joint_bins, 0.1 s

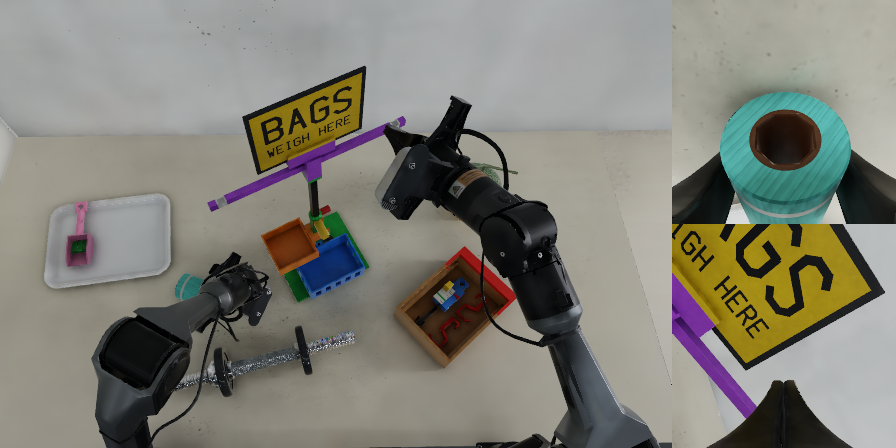R joints 22 82 -96 19 37 -68, 399 -95 479, 81 50 -31, 54 -41 74, 0. L joints -29 112 -56 41 49 53, 326 246 31, 20 47 -86, -92 39 0, 54. Camera -2 -7 1046, 43 -1 -90, -2 -100 0

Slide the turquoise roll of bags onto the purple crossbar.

128 128 128 128 128 128 0 128 124 127 126 132 132 32
